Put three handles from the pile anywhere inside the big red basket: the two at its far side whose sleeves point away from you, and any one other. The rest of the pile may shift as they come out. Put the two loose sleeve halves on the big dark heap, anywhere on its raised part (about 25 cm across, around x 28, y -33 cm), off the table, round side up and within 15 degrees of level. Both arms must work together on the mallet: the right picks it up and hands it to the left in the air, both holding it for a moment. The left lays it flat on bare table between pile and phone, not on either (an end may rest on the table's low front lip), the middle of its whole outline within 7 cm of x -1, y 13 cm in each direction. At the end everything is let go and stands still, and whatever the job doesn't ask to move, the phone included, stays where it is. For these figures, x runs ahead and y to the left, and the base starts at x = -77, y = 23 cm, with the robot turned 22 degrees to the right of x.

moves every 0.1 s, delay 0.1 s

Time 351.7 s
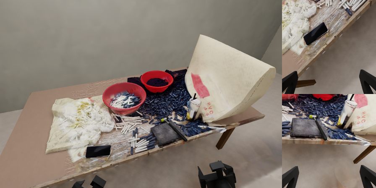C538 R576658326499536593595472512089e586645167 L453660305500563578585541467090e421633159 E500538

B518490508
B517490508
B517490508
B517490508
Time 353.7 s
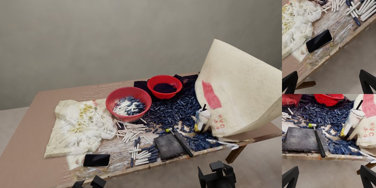C538 R577658327498536593595472513089e589645168 L454660304499563577585541468090e424633158 E500538

B517490508
B517490508
B517489508
B517489508
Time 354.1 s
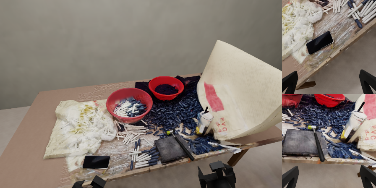C537 R572655329500536593595472511089e582642170 L450657308500563577585541466090e416629163 E500538

B517489508
B518490508
B518490508
B518490508
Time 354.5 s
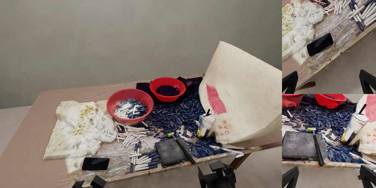C537 R574659331497536593595472513089e587646172 L452661307499563577586541468090e422633161 E500538

B517490508
B517490508
B517490508
B517490507
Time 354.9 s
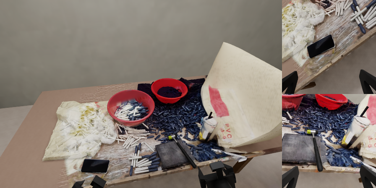C538 R576659327498536593595472512089e587646168 L453660305500563577585541467090e422633159 E500538

B517489508
B517489508
B517489508
B517490508
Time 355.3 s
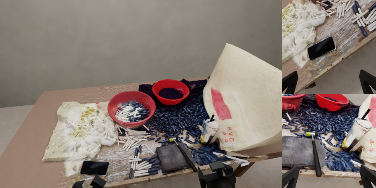C538 R576662327499536593595472512089e587649168 L454664305500563577585541467090e422637159 E500538

B517490508
B517490508
B517490508
B518490507
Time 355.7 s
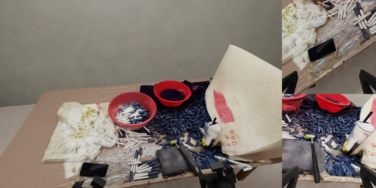C538 R575660324499536593595472512089e585647166 L452662303500563577585541467090e420635157 E500538

B518489507
B518489508
B517489508
B517490508
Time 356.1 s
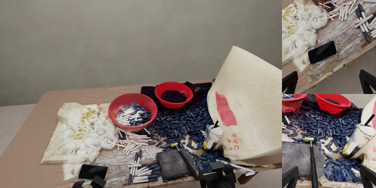C538 R576658325499536593595472512089e587645166 L453660303500563577585541467090e421632158 E500538

B517490508
B517490508
B517490508
B517489508
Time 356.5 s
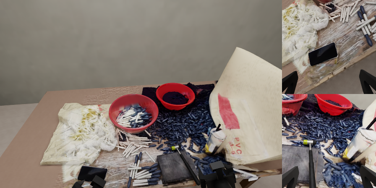C538 R576659328498536593595472512089e588647169 L454661305499563577585541467090e423634159 E500538

B517489508
B517489508
B517490508
B517490508
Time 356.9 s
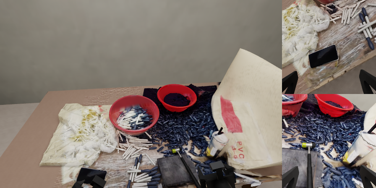C538 R575656329499536593595472511089e585643170 L452658308500563577585541466090e419631163 E500538

B517490508
B517490508
B517490508
B517489508
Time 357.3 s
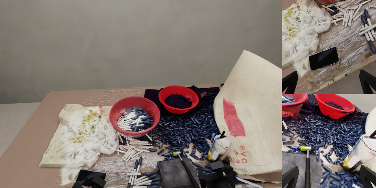C538 R575660326499536593595472512089e586647167 L453661304500563577585541467090e420634158 E500538

B517489508
B517489508
B518490508
B518490508
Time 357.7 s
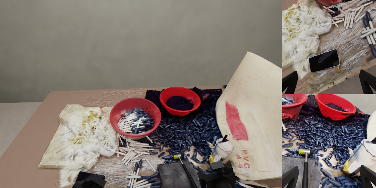C537 R577657327499536593595472512089e588644168 L454659305500563577585541467090e422632159 E500538

B518490508
B517489508
B517489508
B517489508
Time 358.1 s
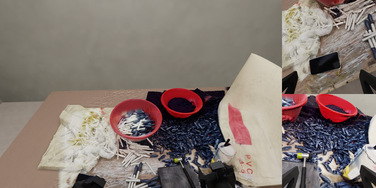C538 R578658326499536593595472512089e589645167 L456660304500563577585541467090e424632159 E500538

B517490508
B517490508
B517490507
B517490508
